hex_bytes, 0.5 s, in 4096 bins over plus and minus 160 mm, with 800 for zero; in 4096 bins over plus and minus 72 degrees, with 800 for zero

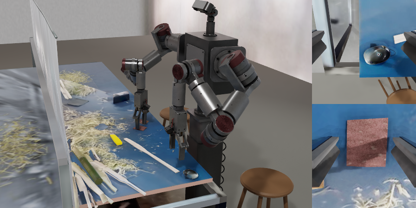R -85 822 1903, -1 100 -1, -46 -2 -89, 62. L 84 702 1325, -1 100 2, -34 -3 94, 82. Camera 841, 0 34 94, 100 0 0

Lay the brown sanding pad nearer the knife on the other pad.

7F98168398008008003D5800800800800800800009
